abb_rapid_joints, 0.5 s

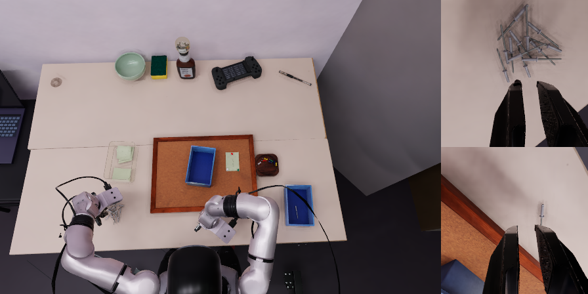R joints -114 -34 107 -14 -27 -45 44, 193 -23 64, 2 -1 -100, -77 64 -2, 15. L joints -101 84 -129 17 -47 20 -54, 238 347 59, -2 -1 -100, -84 -55 2, 13. Camera 67 -46 1130, 35 -2 -94, -3 -100 1
T_ROB_R: MoveAbsJ [-114.1,-33.7,107.1,-13.8,-26.6,-44.7,43.8], vmax, fine, tool0;
T_ROB_R: g_MoveTo 14.9;
T_ROB_L: MoveAbsJ [-101.1,84.5,-129.1,16.6,-47.4,19.8,-53.6], vmax, fine, tool0;
T_ROB_L: g_MoveTo 12.7;

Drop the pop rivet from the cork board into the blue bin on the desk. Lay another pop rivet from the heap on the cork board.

T_ROB_R: MoveAbsJ [-114.0,-27.3,106.1,-8.1,-26.3,-46.8,42.5], vmax, fine, tool0;
T_ROB_R: g_MoveTo 15.9;
T_ROB_L: MoveAbsJ [-97.3,82.0,-127.8,27.0,-49.3,17.2,-56.8], vmax, fine, tool0;
T_ROB_L: g_MoveTo 13.0;
